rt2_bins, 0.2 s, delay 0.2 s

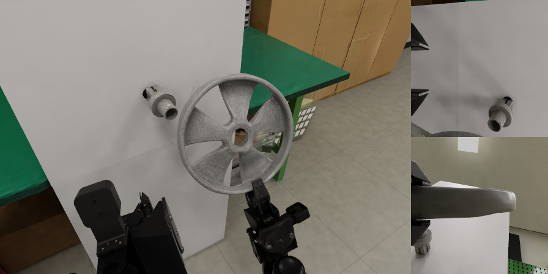R 496 -323 16, 47 0 88, 84 -31 -45, 38. L 556 -23 103, 86 -39 -32, -35 -92 17, 50. Camera 189 81 559, 60 -49 -63, -63 -78 0

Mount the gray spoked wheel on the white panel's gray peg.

0 131 142 129 129 128 128 254 128 121 134 127 133 131 135
